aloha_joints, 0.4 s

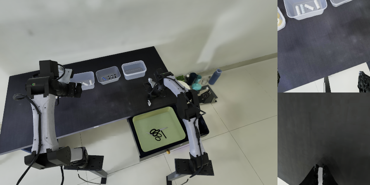R joints 21 142 118 -62 -30 2, 430 -54 17, -11 49 -87, 31 -81 -50, 8. L joints 12 76 100 -83 6 11, 278 352 316, 51 0 -86, -2 -100 -1, 94. Camera -138 17 960, 55 0 -84, 3 -100 2
[0.208, 1.333, 1.738, -1.448, 0.106, 0.192, 1.00, 0.368, 2.474, 2.067, -1.083, -0.518, 0.031, 0.08]

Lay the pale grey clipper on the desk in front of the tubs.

[0.208, 1.333, 1.738, -1.448, 0.106, 0.192, 1.00, 0.368, 2.469, 2.058, -1.079, -0.524, 0.031, 0.28]
